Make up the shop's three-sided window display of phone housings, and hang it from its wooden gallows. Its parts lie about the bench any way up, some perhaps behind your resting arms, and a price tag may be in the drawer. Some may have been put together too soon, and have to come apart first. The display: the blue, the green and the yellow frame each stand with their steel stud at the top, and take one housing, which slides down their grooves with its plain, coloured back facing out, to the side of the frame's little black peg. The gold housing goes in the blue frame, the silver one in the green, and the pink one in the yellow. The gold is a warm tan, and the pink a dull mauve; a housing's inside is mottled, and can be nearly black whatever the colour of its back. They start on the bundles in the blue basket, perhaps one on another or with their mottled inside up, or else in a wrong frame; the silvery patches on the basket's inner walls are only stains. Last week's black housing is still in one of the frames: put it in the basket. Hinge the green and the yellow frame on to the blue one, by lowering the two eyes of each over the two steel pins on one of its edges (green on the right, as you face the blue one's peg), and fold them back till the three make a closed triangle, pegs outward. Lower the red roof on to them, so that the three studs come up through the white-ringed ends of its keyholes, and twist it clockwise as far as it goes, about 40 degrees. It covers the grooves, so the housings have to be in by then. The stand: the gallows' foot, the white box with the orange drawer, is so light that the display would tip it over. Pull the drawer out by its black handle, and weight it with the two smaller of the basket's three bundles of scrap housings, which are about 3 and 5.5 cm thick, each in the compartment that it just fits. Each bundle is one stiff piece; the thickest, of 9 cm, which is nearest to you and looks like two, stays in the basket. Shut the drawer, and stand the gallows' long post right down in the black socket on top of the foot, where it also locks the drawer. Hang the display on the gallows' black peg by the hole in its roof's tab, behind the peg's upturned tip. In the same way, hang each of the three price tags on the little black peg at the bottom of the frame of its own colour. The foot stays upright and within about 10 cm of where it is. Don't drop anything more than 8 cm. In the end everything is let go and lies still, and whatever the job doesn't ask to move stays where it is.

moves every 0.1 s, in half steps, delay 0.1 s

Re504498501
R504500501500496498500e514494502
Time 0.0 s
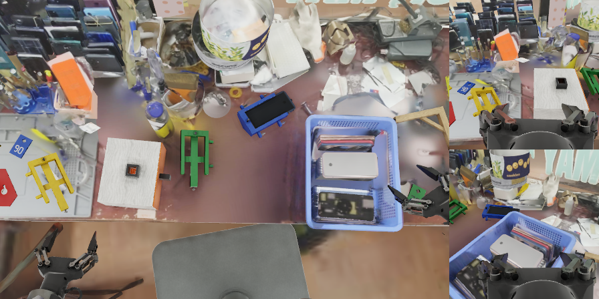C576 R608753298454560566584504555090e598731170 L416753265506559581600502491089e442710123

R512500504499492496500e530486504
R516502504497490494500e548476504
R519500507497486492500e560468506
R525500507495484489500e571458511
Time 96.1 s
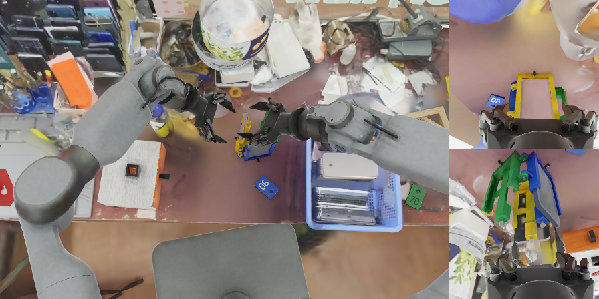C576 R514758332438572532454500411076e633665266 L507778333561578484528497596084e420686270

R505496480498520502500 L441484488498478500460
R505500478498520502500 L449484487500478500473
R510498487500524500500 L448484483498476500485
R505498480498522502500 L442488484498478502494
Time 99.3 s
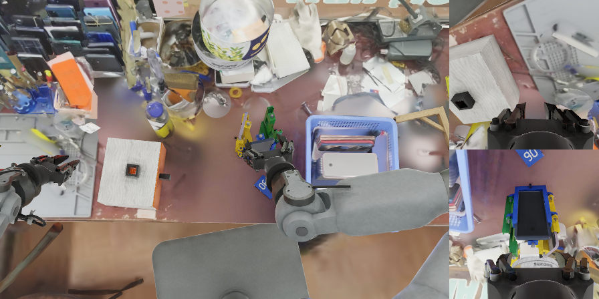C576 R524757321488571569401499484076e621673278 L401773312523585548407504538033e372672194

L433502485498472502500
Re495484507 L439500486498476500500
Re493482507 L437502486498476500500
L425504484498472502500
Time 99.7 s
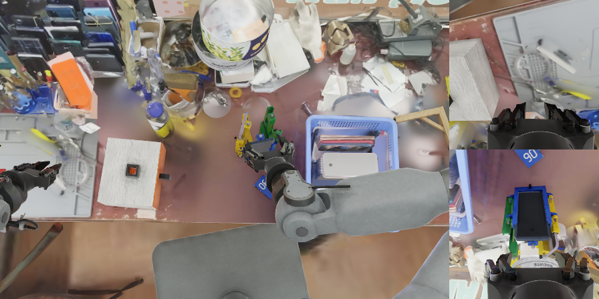C576 R524757320488571569401499484076e621672279 L389774310514585550402504521033e371670190

L431502485498476504500
L431504485498476502500
L429504485498472502500
L431504485498474502500
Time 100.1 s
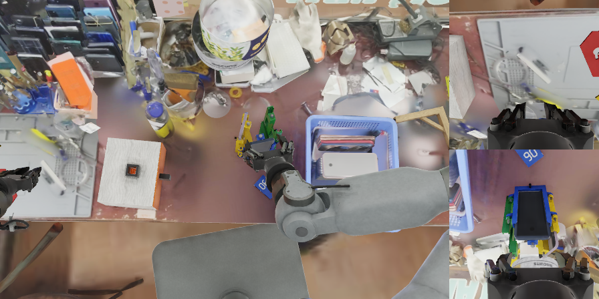C576 R524757321487571569401499483076e620671279 L375775307503586550400503502033e372669187

L433504487498476502500
Re495486507 L425506484498472504500
Re493484507 L432504483498474502500
L433504485500476502500
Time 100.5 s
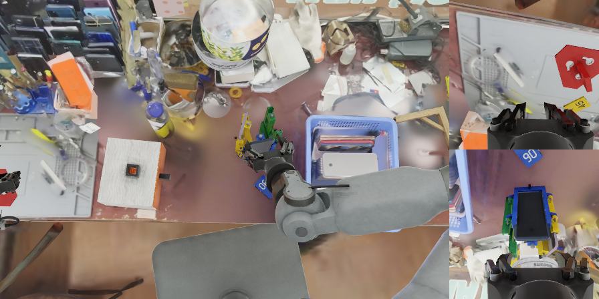C576 R524757320487571569401498484076e620670280 L362776303493587548401501483033e372669186

L429506487500474502500
L435506486498476502500
L459504491498486502500
L470502496500490502500
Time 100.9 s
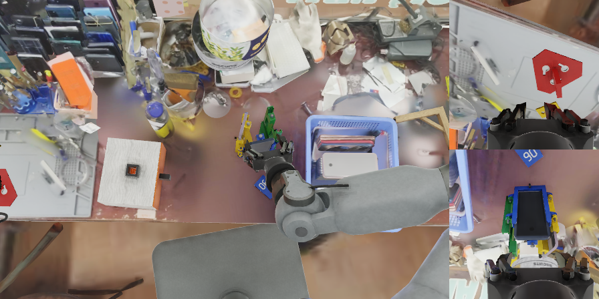C576 R524757321487571569401499483076e619669280 L349777300484588546405500468033e372669186

Re493486505 L468504496500488500500
Re493484507 L469504494500488500500
L472502496500490502500
L478502497500492502500
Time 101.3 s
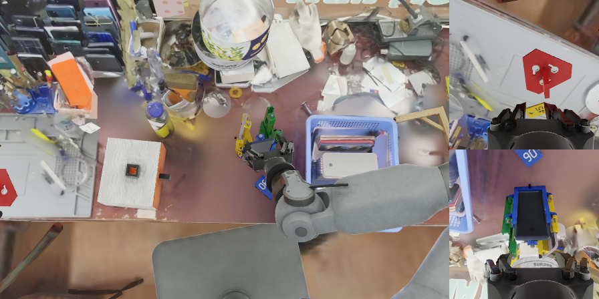C576 R524757320487571569401499483076e619667281 L343777299481588544408499461033e372669187

L484502500500494500500
L486502498500494500500
L486500498
Re493486505 L488500500500494500500
